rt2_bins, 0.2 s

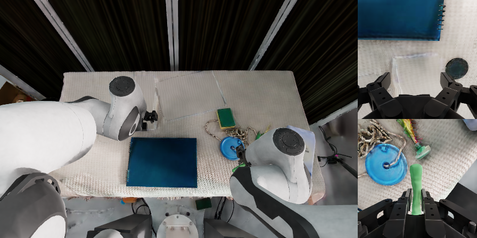R 330 -236 108, 0 0 -100, -80 -60 0, 16. L 493 181 79, 8 2 -100, -6 100 2, 84. Camera 195 5 869, 37 2 -93, 6 -100 0

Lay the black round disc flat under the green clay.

0 128 128 128 128 128 128 255 136 164 127 127 133 128 19
